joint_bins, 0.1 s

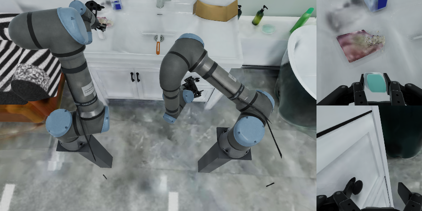R joints -30 -160 -116 -35 34 154, 471 -289 -256, 53 -73 -42, -85 -46 -27, 88. L joints -77 -115 -115 -17 81 21, 655 364 48, 42 -8 -90, -19 -98 -1, 40. Camera -299 -27 1120, 40 1 -92, 4 -100 1

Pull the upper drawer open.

133 128 124 127 131 134 255 126 135 128 121 129 126 2
